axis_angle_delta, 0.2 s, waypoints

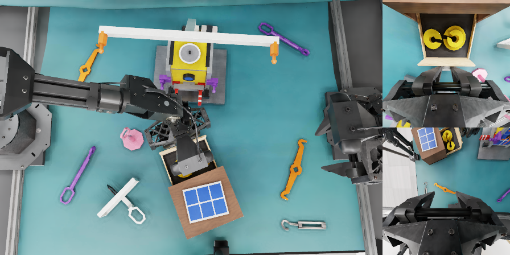R -86 -266 214, -13 40 -90, 99 1 -14, 63. L -27 24 34, -11 -4 -99, -35 94 0, 22. Camera -150 0 778, 20 -1 -98, -2 -100 0

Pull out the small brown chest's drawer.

right position: 0.0 0.0 0.0; rotation: -0.97 0.25 0.04 0.1
left position: 1.6 0.9 -0.1; rotation: 0.50 -0.76 0.42 2.2; gripper: 0.8
